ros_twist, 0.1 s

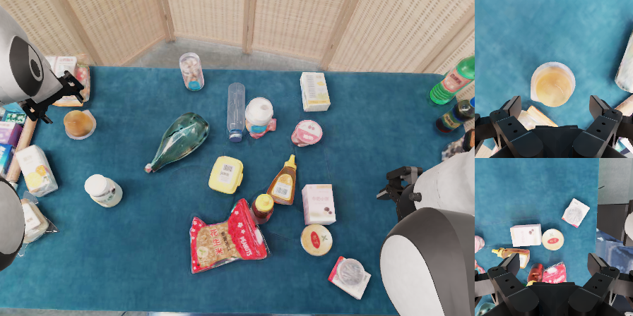R 332 -252 312, 1 2 -100, -100 1 -1, 85. L 633 468 99, -1 1 -100, -73 68 2, 85. Camera 228 1 829, 37 0 -93, 5 -100 2

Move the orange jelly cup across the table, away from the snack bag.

right_twist: {linear: {x: 0.000, y: 0.000, z: 0.000}, angular: {x: 0.00, y: 0.00, z: 0.00}}
right_gripper: {position: 0.085}
left_twist: {linear: {x: 0.000, y: 0.000, z: 0.000}, angular: {x: 0.00, y: 0.00, z: 0.00}}
left_gripper: {position: 0.085}
